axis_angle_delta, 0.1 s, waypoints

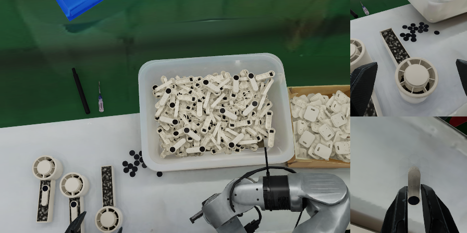R 133 -100 40, -5 -3 -100, -48 88 0, 12. L 134 150 89, 80 -44 -42, -48 -88 1, 80. Camera 149 -11 867, 26 -2 -97, -10 -100 0

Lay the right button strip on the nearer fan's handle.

right position: 0.0 0.0 0.0; rotation: 0.92 0.20 -0.33 0.3; gripper: 0.0
left position: 0.0 0.2 -0.2; rotation: 0.06 0.88 -0.46 0.6; gripper: 8.1
